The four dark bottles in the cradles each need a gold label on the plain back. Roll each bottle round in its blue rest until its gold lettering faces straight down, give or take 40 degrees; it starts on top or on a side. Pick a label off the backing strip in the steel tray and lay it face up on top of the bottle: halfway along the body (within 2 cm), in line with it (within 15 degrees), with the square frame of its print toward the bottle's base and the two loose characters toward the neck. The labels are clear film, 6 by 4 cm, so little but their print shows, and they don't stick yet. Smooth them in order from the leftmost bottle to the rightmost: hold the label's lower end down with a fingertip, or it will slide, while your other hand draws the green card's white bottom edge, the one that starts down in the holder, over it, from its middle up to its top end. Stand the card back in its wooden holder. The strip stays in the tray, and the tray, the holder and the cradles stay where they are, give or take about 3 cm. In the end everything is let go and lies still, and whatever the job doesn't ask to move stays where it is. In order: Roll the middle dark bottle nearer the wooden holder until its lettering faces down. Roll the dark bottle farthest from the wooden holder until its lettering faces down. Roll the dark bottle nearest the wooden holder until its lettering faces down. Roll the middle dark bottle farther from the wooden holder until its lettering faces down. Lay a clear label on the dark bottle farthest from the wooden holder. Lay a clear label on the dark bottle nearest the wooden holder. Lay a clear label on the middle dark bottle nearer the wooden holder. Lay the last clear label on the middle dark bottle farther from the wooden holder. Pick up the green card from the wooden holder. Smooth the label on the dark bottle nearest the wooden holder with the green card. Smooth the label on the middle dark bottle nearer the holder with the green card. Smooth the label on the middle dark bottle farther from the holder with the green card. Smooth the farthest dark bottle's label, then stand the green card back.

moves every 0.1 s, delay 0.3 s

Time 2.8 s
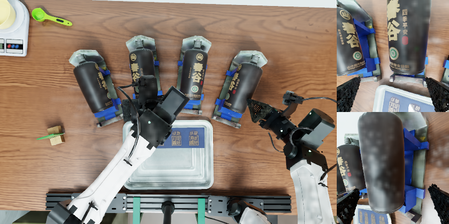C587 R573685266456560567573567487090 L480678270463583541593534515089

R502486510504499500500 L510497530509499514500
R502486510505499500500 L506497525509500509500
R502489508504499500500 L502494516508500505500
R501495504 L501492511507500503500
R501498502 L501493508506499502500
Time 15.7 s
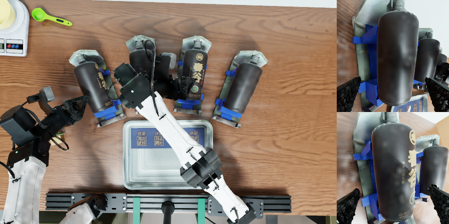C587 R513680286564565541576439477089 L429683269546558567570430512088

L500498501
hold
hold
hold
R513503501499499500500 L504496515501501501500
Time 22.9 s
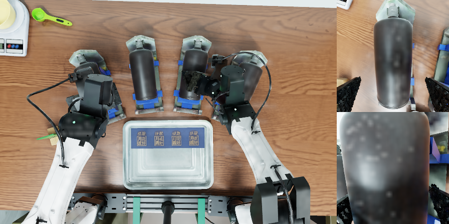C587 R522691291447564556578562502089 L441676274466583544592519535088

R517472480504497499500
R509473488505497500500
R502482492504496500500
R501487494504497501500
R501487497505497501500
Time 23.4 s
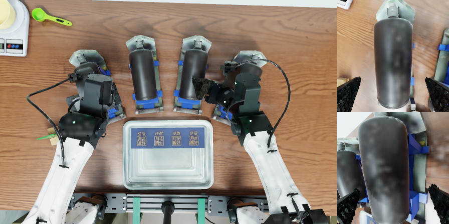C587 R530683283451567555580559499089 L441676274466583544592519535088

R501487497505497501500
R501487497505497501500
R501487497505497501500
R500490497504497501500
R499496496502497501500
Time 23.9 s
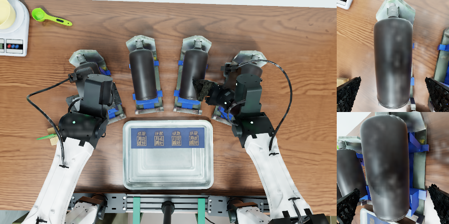C587 R531682282451568555581559499089 L441676274466583544592519535088

R499502496
R499503497
hold
hold
hold
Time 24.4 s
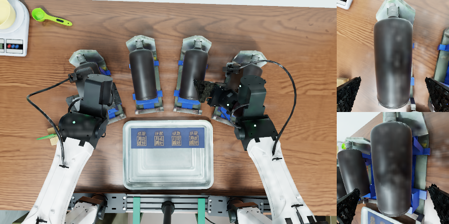C587 R531679282449565556580559504089 L441676274466583544592519535088

hold
R499498492498500498500 L507498493500501499500
R498496483496500497500 L515496486499503497500
R495504464491500490484 L531505472497508493484
R494513452487499484484 L547513462496513488484
R492525444485498478479 L557526454493515485479
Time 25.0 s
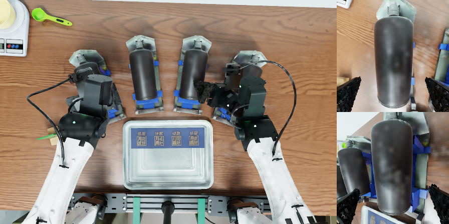C587 R531679280449566555580559504089 L441677273466584542592519535088

R495532444487498474486 L559533452491516484486
R498538444489497470489 L560539452490515483488
R501542444490497468494 L560541453489514483494
R504542452493498470500 L554541457489512485500
R506541460496499472500 L548540462490511486500
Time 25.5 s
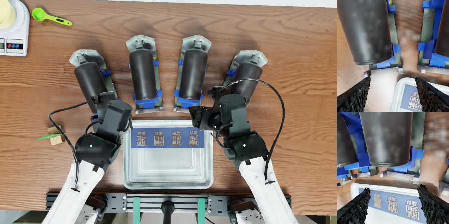C587 R525685258461584537591542499060 L457686254484591538598510518059

R509533475499502479500 L534533474493507490500
R510527486500503485500 L523527482494504494500
R510519496500505490500 L513517490496502497500
R507513499499504492500 L509509495497501498500
R505509500499503494500 L507505498
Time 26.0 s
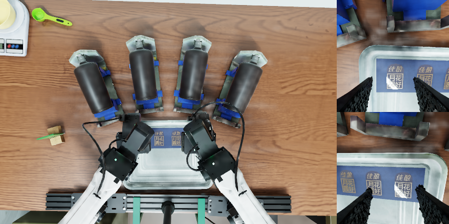C587 R522699239485595526599514506056 L474701239503596528600497503055

R504508500499503495500 L507504499
R503507499499502496500 L507504499
R503507499499502496500 L507503499
R502505500499502497500 L505502499
R502503500 L503501500
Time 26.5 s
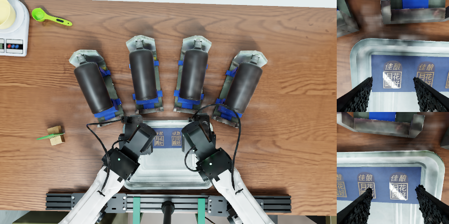C587 R524702239490596527599509504056 L475704237504597526600495503055

L502500501
hold
hold
hold
R499508496498500498500 L500507498498503502500
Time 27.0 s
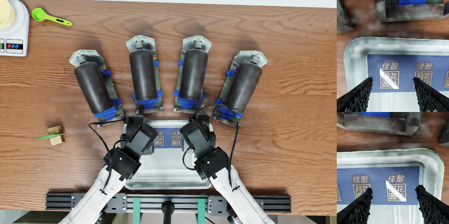C587 R524704238493596526600506502056 L476705237505597525600495502055

R499516492496500497500 L500516495496505504500
R501521490494500496500 L499520493494505505500
R504521491494500496500 L496521492493504505500
R505518493495500496500 L495517493494503504500
R505515493495500497500 L495514494495502504500
R503510496497500498500 L496508497497500502500
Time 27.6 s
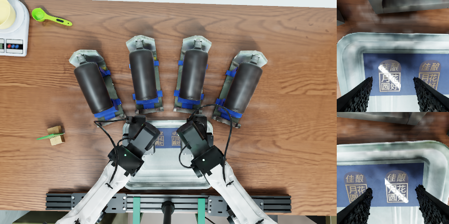C587 R524708236497598521600503502056 L476710236502598520600498500055

R502505498 L497505498498499502500
R502505498 L497505498
R501504498 L497505498
R501505498 L497505498
R501505498 L497505498
R502504498 L497505498
R502504498 L497505498
R501504498499500500477 L497505498498499502477
R501504498499500500477 L497505498498499502477
R502505497498500499489 L496505497498499502489
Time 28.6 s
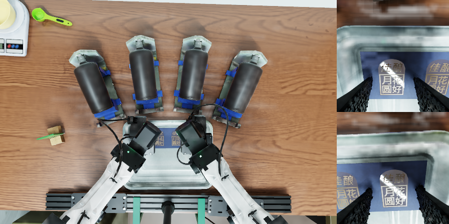C587 R525712235499598517600500502056 L476712235500599517600500499055

R502505496 L496505497
R502504497 L496505497
R502504496 L496505497
R502504497 L496505497
R502504497 L496505497
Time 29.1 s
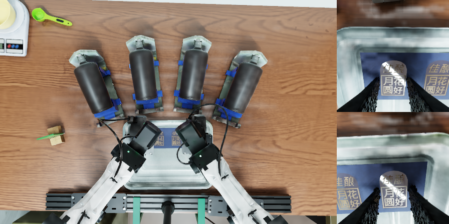C587 R525712235499598518600500502035 L476712235500599517600500499035

R502504496 L496505497
R502504497 L496505497
R500499499500500501500 L498500499500499500500
R499494501502500502500 L499494501502499499500
R497485504505500504500 L502485504505499497500
R494476507508500507500 L504476507508499494500
R493470509510500508500 L505472509509500493500
R493470508510500508500 L504474507509500494500
R496480505507500506500 L501484504505500496500
R498487502504500504500 L499491502503500498500
R499492501503500503500 L498495500
R499492500502500502500 L498496500
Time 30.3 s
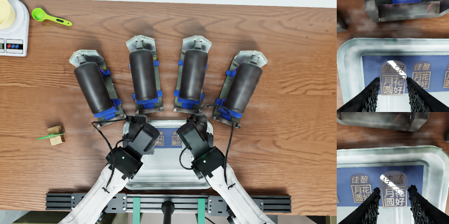C587 R523705238494597526600505503035 L478705238506597525600494499035

R499492500502500502500 L498496500
R499492501502500503500 L498496500
R499493500 L498497500
R500497499 L498499499
hold
hold
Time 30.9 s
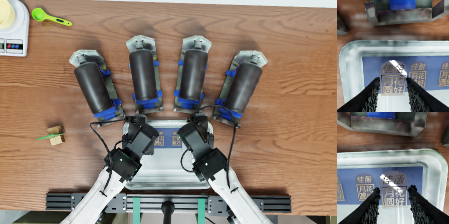C587 R523703238493596528600507503035 L478703238508596527600492499035

hold
hold
hold
hold
R503490504 L496491503
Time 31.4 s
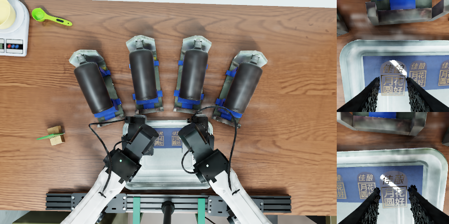C587 R523702238491596528600508503035 L478703238508596527600492499035

R506481507501501500500 L493482507500499501500
R519466522503504500500 L481466522503496500500
R526452539507507500500 L475451540508493499500
R533446551510509500500 L467444551511491499500
R537447553511508499500 L463446553511491501500
R542452553510509498500 L458451553510491503500
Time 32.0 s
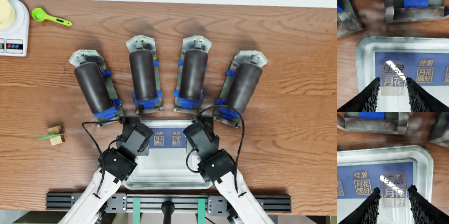C587 R528698239494596526600507498035 L472699238504597524600495503035

R545455552509509496500 L455454553509491504500
R547460553508510495500 L452460553508490506500
R548467553506511494500 L450464553507489507500
R547476549505511493500 L452471550506489508500
R544482545504510493500 L454477547506489508500
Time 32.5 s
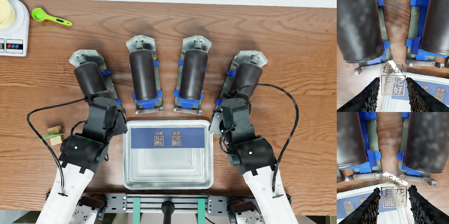C587 R545678259499592539598510481035 L456680258499593536598493519035

R533493533502507493500 L466489535504492507500
R524502523501504494500 L476498524502495505500
R513504514500502496500 L487500516501497503500
R509501511501501496500 L492497514502498502500
R507499510501500497500 L495493513503499502500
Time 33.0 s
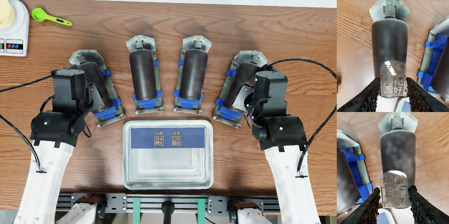C587 R561670274509589545594507467035 L440672274488591540594498533035

R506499510501500497500 L495492513504499502500
R506499509501500497500 L495493513503499502500
R506499509501500497500 L495493512503499502500
R505499507 L496495509
R503499505 L497498505
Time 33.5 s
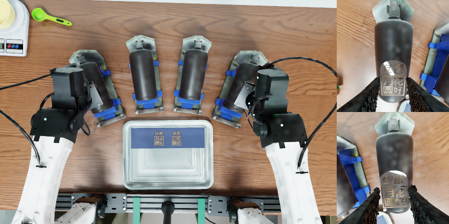C587 R563671275510589545594506466035 L438673275486591539594499534035

R502498503 L498499503
R501499502
hold
hold
hold
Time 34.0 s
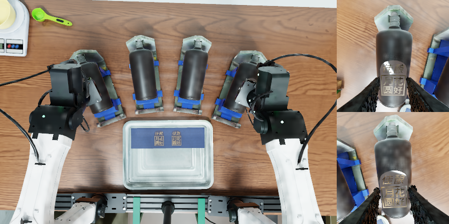C587 R564671277513588545594504466035 L437672278485590541594500535035

R499508500497500500500 L501507501498500499500
R499516501495500500500 L501513501496500499500
R499521500493500500500 L501518501494500498500
R498521499493500500500 L501517501494501498500
R499514498495500500500 L502512500496501498500
R499509498497500500500 L503508499497501498500
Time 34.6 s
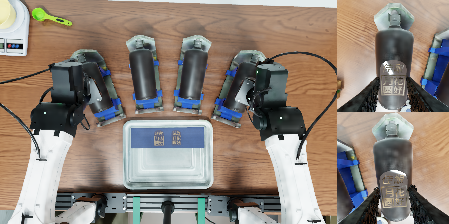C587 R564674278513590543594503466035 L437674278484591539594501535035

R499504498 L504504498498501498500
R499503497 L503503498
R498503497 L504502498
R499502498 L504502498
R499502497498500500524 L504502498499501498524
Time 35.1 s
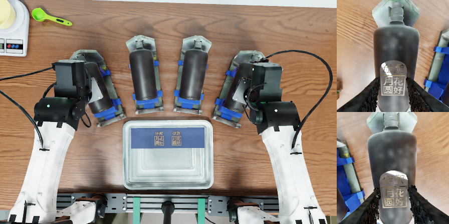C587 R564678278513591539594501466035 L436678279484592535594503535035

R499502498498500500524 L504502498499501498524
R499502498499500500512 L503502498499501498512
R499501498 L502502498
R499501497 L501501498
R499501497 L500501498
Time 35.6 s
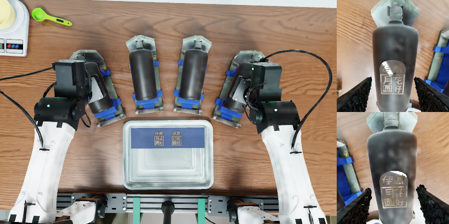C587 R564679278513592538594501466058 L437678279485592535594502535058

R499501497 L500501498
R499501497
R499489497502500501500 L499489498503499500500
R499478497505500501500 L499478498506499500500
R499464496510500501500 L499464497511499500500
R499451497514500502500 L499451496515499499500
R500459497511500501500 L515461486511502498500
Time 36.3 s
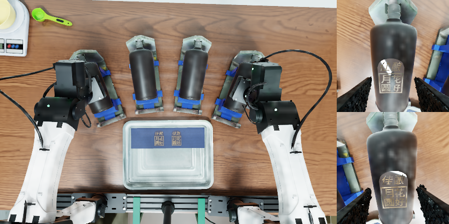C587 R564679278513592538594501466058 L437678279486593535594501534058

R499476497507500501500 L530480476505504497500
R499490499 L549508464497507495500
R499493499 L561528455493510494500
R499493499 L564539451491510494500
R499493499 L563540451491509494500
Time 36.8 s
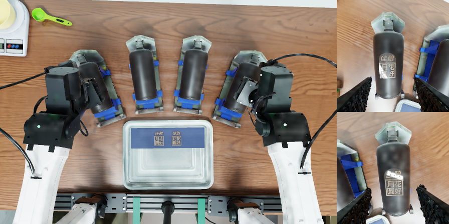C587 R564668277513587547594505466058 L442666275489588546595496530058

R499493499 L561539454493507494500
R499494499 L560540455493507495500
R499497499 L557542455492506496500
L556545455492506498500
L548550459491504500500
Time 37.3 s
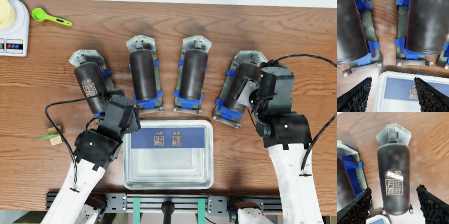C587 R564666277513586549594505466058 L471683254502594533599494510058

L540552461491503501500
L523541473494500501500
L511532480496498501500
L502519488498497501500
L499512490498497501500
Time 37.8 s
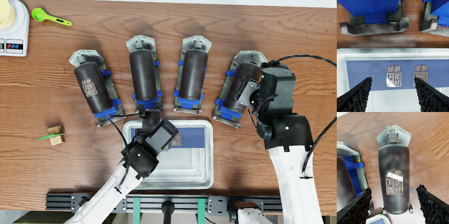C587 R564666277513586549594505466058 L491698241507597525600493499058

L497509492
L497508493
L497508493
L497508493
L497507494
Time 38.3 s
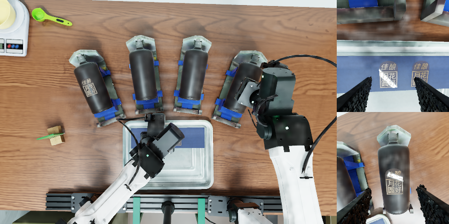C587 R564666277513586549594506466058 L493703238506597523600493500058

L498504497
L499502499
hold
hold
hold
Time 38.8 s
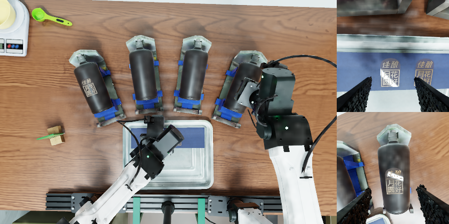C587 R564666277512586549594506466058 L493705237506597522600494502058

hold
L504502505501502502494
L510504510502505503494
L508508509501504504500
L508507509500504503500
L507504508500503502500
L506503508
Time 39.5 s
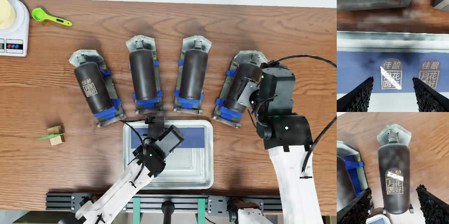C587 R564666277512586549594506466058 L492708236502598520600498501053

L503502502500501500500
L498506495497500501500
L497506495497500501500
L497505495497500501500
L497505495497500501500
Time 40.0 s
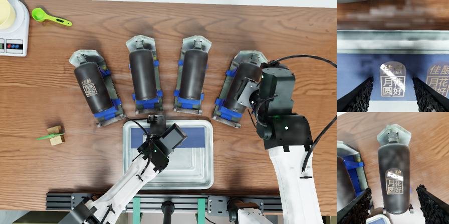C587 R564666277512586549594506466058 L492712236499598518600501499053

L497505495497500501500
L497505495497500501500
L497505495497500501500
L498505495497500501479
L498505495497500501479
L497505496498500501490
L497504496
L496505496
L496505495
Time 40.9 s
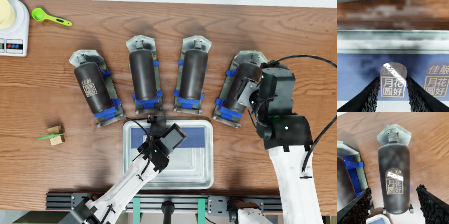C587 R564666277512586549594506466058 L493712236500598518600501500035

L496505495
L496505495
L496505495
L496505495
L498499497499500500500
L499494499500500499500
L502485501503500496500
L505476504505500493500
L506471505507500492500
L509466508508500491500
L507473508506500493500
L506480506505500495500
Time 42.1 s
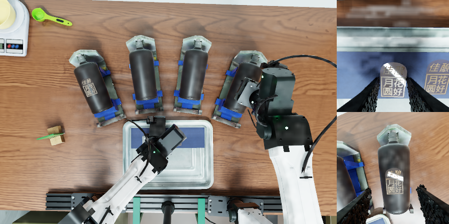C587 R564666277512586549594506466058 L492710235502598519600498499035

L505485505503500496500
L504485505503500497500
L504485505503500497500
L505485505504500496500
L506485506504500496500
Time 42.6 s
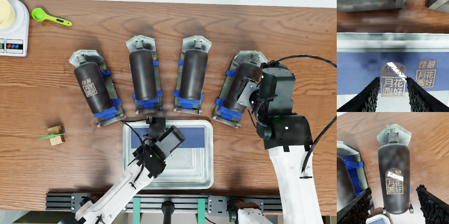C587 R564666277512586549594506466058 L493707236505598522600495499035

L504489505503500497500
L503494504
L503496503
L503497503
L503497503
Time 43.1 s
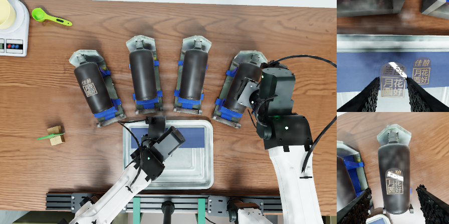C587 R564666277512586549594506466058 L494704236507597523600493499035

L503497503
L502497502
L501498502
hold
hold
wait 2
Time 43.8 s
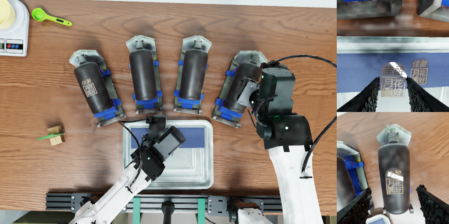C587 R564666277512586549594506466058 L494703237508597524600492499035

R493499495499499500500 L499491504
R485498489498498501500 L498482508
R467506476496495502500 L493468525503499500500
R453515465494492504500 L487459541505498501500
R446526458492490504500 L482457553506497502500
R446531457491490504500 L480459557507498503500
R446533458491490504500 L478468558506498505500
R447533461491491503500 L476477558504498508500
